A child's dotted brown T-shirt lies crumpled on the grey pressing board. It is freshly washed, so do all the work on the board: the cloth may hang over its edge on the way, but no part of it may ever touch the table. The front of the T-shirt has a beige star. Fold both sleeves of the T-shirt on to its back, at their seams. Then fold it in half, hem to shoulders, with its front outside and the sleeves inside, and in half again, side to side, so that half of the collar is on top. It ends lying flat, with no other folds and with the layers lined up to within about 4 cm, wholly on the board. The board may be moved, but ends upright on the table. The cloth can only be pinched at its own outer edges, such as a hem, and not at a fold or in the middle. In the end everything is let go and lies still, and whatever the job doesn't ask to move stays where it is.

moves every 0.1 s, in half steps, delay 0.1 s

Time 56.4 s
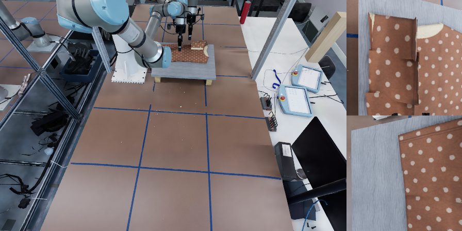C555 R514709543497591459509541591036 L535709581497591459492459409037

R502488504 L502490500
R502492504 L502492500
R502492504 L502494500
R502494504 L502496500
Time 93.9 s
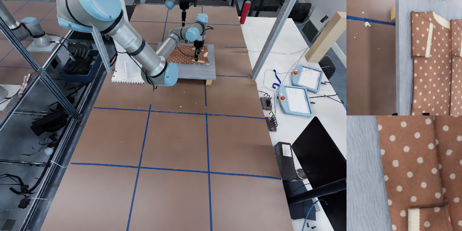C555 R547721531500600500528500596029 L523697610496586450492450414037

R496512502
R496512502
R496512502
R496512502
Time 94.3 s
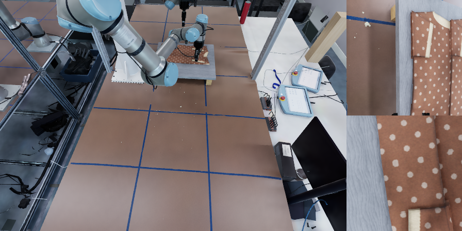C555 R547721531500600500528500596029 L523697610496586450492450414037

R496510502
R496510501
R496510501
R496508501
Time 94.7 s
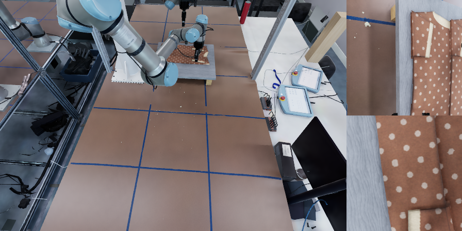C555 R547722531500600500528500596029 L523697610496586450492450414037

R496508502
R496506502500500500470
R496504502500500500470
R496504502500498500470
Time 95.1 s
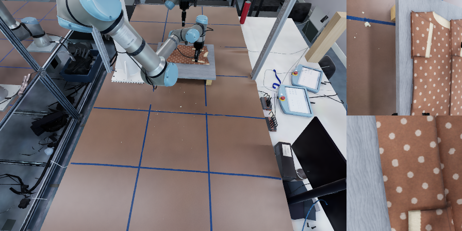C555 R547723531500600500528500596029 L523697610496586450492450414037

R496502501
R498502500500500500481
R500500500500500500488
R500500500500500500488
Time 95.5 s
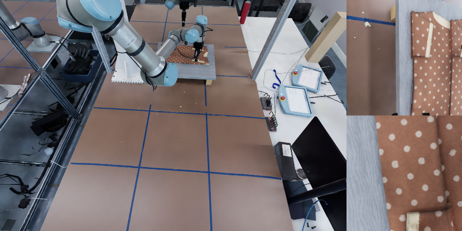C555 R547723531500600500528500596011 L523697610496586450492450414037

R500498500500500500488
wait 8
R502490504
R503478510
R504468514
R504458518
R505452520
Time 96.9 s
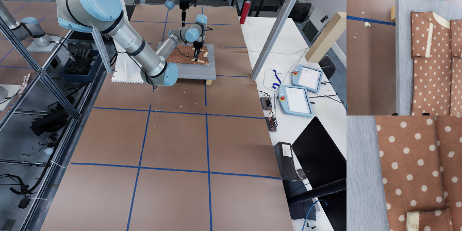C555 R547722532500600500528500596011 L523697610496586450492450414037

R505450520
R504454518
R504454514
R503452510
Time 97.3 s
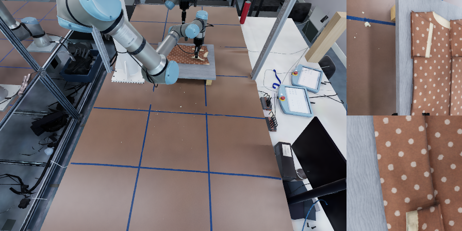C555 R547717534500600500528500596011 L523697610496586450492450414037

R503450506
R502448504
R504446501
R504446501
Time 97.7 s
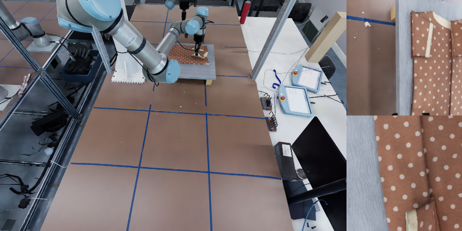C555 R547711534500600500528500596011 L523697610496586450492450414037

R504456499
R503458494
R500460486
R499460480
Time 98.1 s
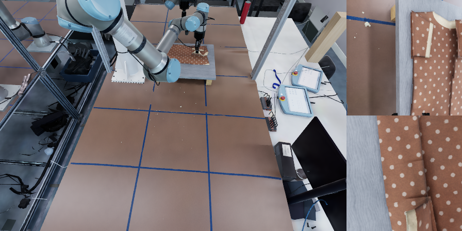C555 R547706534500600500528500596011 L523697610496586450492450414037

R499458476
R500460470
R500462468
R500466472
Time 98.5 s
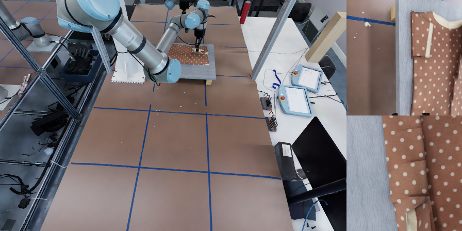C555 R547701532500600500528500596011 L523697610496586450492450414037

R500470468
R499474464
R499478458
R498480454
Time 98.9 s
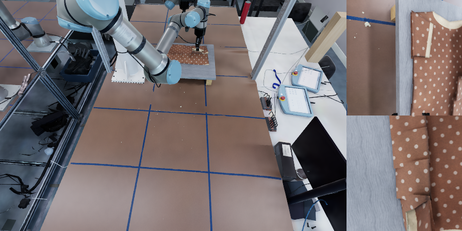C555 R546697528500600500528500596011 L523697610496586450492450414037

R498480454
R498480452
R497482458
R497488458
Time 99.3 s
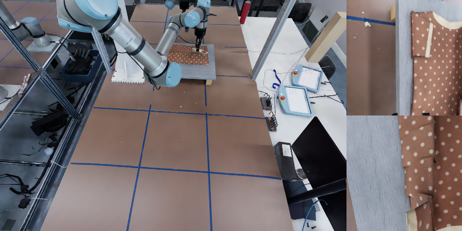C555 R546695523500600500528500596011 L523697610496586450492450414037

R496494456
R498498454
R498502450
R498502450
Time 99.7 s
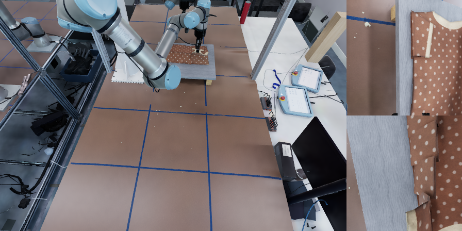C555 R545694519500600500528500596011 L523697610496586450492450414037

R497504448
R498502456
R499510458
R499516460
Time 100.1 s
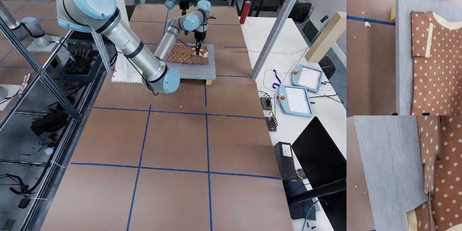C555 R545694512500600500528500596011 L523697610496586450492450414037

R497524462
R497528462
R497530462
R499530462
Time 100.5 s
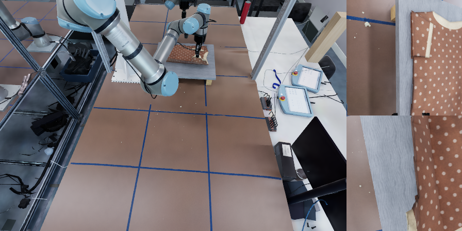C555 R544697508500600500528500596011 L523697610496586450492450414037

R500526468
R500526468
R500528468
R500530468
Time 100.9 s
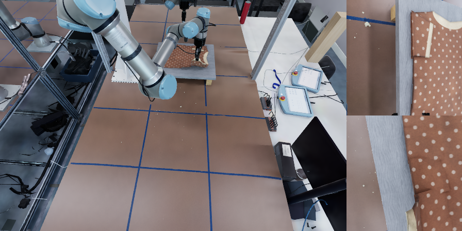C555 R544700504500600500528500596011 L523697610496586450492450414037

R499530464
R497528462
R497526460
R497530464
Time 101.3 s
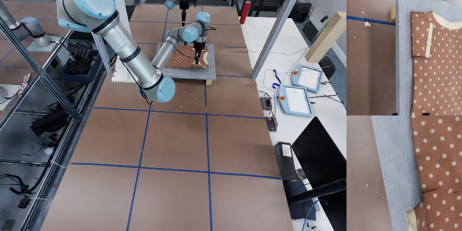C555 R543704500500600500528500596011 L523697610496586450492450414037

R500534468
R500538472
R501542474
R499544476
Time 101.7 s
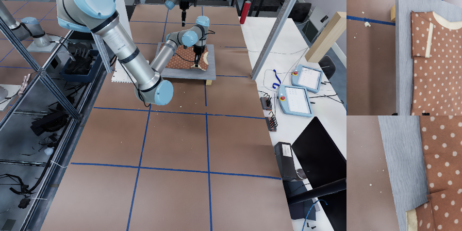C555 R543708496500600500528500596011 L523697610496586450492450414037

R499544478
R498542482
R498532486
R499532490
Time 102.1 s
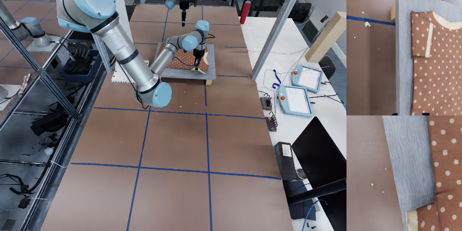C555 R543713493500600500528500596011 L523697610496586450492450414037

R499530492
R499530494
R499530494
R499528494
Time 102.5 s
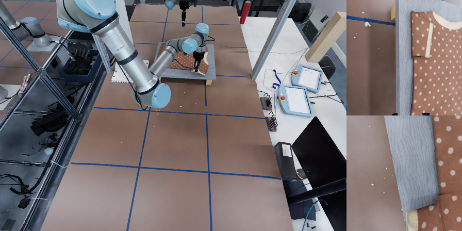C555 R543716492500600500528500596011 L523697610496586450492450414037

R498526496
R498524496
R498522496
R499520496
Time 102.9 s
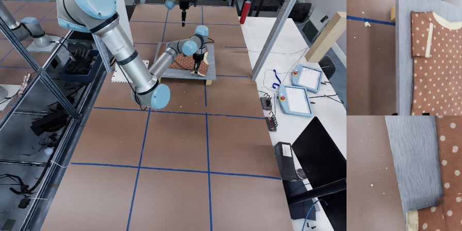C555 R543718492500600500528500596011 L523697610496586450492450414037

R499518496
R499516496
R500516498
R500514498
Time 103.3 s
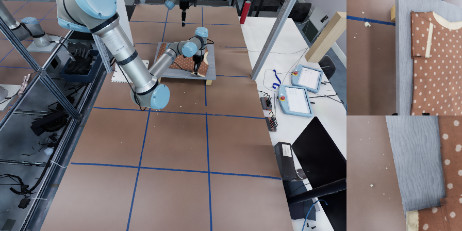C555 R543720491500600500528500596011 L523697610496586450492450414037

R500514498
R500512498
R500512498
R498512498
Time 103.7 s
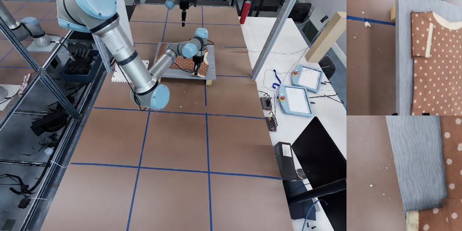C555 R543722491500600500528500596011 L523697610496586450492450414037

R498512498
R498512498
R500512498
R500512498
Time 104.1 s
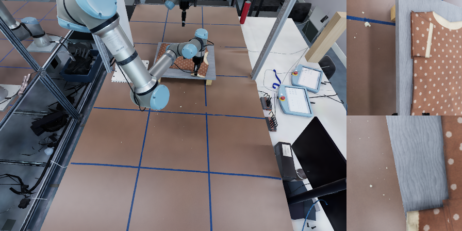C555 R543723491500600500528500596011 L523697610496586450492450414037

R500512498
R500512498
R500510498
R500508498
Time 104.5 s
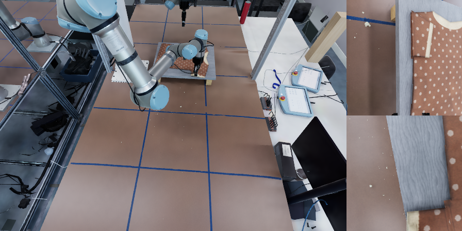C555 R543724491500600500528500596011 L523697610496586450492450414037

R500506498
R498504498
hold
hold
